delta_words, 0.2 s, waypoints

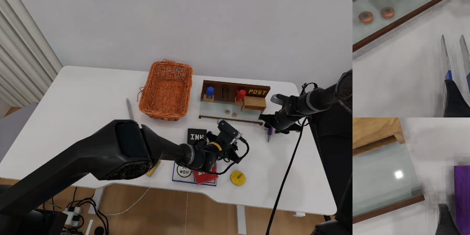R 386 655 386, 9 97 23, 92 0 -38, 33. L 206 642 321, 60 57 56, 68 1 -73, 22. Camera 681, 0 83 56, 100 0 0

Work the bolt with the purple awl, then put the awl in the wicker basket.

R right 2 down 12 away 3 cw 1 open 1 L close 3
